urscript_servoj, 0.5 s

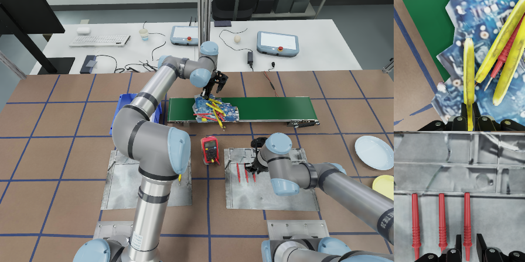R joints 92 -94 142 -140 -90 1, 332 -224 44, 1 0 -100, 1 -100 0, 21. L joints -108 -142 -49 -79 89 97, 739 -10 91, -1 0 -100, -90 43 1, 10. Camera 48 39 930, 50 1 -87, -1 -100 -1
servoj([1.6065, -1.6377, 2.4839, -2.4480, -1.5667, 0.0256]) # right
rq_move(194) # right
servoj([-1.8833, -2.4802, -0.8560, -1.3875, 1.5619, 1.7002]) # left
rq_move(227) # left

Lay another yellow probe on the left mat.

servoj([1.6050, -1.8396, 2.2128, -1.9661, -1.5664, 0.0329]) # right
rq_move(192) # right
servoj([-1.8714, -2.3171, -0.9332, -1.4684, 1.5623, 1.5711]) # left
rq_move(255) # left
